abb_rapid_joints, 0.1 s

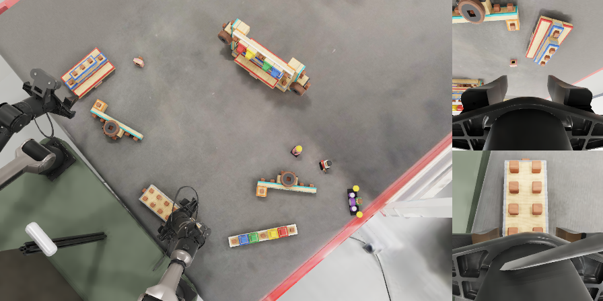R joints 25 91 -35 42 41 75, 179 -110 35, -6 50 -87, 99 13 0, 80. L joints 13 45 -43 3 57 -2, 194 354 215, 58 17 -79, -26 97 1, 65. Camera 304 -226 1498, 10 10 -99, 74 -68 0
T_ROB_R: MoveAbsJ [25.5,91.0,-34.9,41.9,41.0,74.9], vmax, fine, tool0;
T_ROB_R: g_MoveTo 80.4;
T_ROB_L: MoveAbsJ [13.0,45.4,-42.9,2.5,57.4,-2.5], vmax, fine, tool0;
T_ROB_L: g_MoveTo 64.6;

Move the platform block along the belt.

T_ROB_R: MoveAbsJ [26.1,93.0,-34.1,44.7,38.9,72.2], vmax, fine, tool0;
T_ROB_R: g_MoveTo 81.0;
T_ROB_L: g_MoveTo 65.1;
